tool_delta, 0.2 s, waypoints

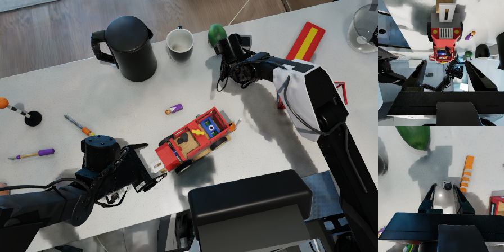R 154 766 406, 8 86 50, 99 -2 -14, 37. L -89 656 88, 57 73 38, -55 -1 83, 85. Camera 816, 0 96 27, 100 0 0

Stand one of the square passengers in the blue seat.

R500504507499499499463 L500500500500500500499
